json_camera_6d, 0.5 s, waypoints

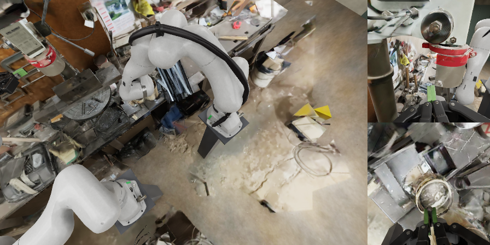R -321 -201 1213, -27 25 93, -17 -96 21, 7. L -619 -193 663, 65 -68 35, 76 53 -38, 0. Camera 1179, 0 -35 -94
{"right": {"position": [-0.321, -0.201, 1.213], "rotation": [-0.950, 0.101, -0.297, -0.167, -0.964, 0.206], "gripper": 0.007}, "left": {"position": [-0.619, -0.193, 0.663], "rotation": [-0.069, -0.514, -0.855, 0.761, 0.528, -0.378], "gripper": 0.000}}

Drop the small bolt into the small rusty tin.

{"right": {"position": [-0.328, -0.202, 1.227], "rotation": [-0.957, 0.105, -0.270, -0.162, -0.966, 0.201], "gripper": 0.000}, "left": {"position": [-0.627, -0.203, 0.667], "rotation": [-0.089, -0.500, -0.861, 0.757, 0.528, -0.385], "gripper": 0.000}}
